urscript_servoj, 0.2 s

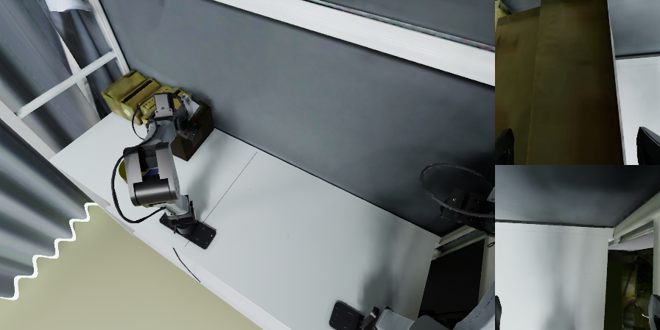R joints -12 76 99 -83 -5 -12, 274 -350 309, 50 -1 -87, 2 -100 2, 98. L joints 40 74 46 -16 16 39, 306 505 137, 70 23 -68, 3 -96 -29, 81. Camera -173 -26 851, 49 28 -83, 49 -87 0
servoj([-0.2043, 1.3256, 1.7201, -1.4550, -0.0926, -0.2020]) # right
rq_move(0) # right
servoj([0.6955, 1.2966, 0.7997, -0.2830, 0.2756, 0.6725]) # left
rq_move(44) # left

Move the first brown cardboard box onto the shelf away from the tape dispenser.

servoj([0.6960, 1.2985, 0.8011, -0.2863, 0.2822, 0.6794]) # left
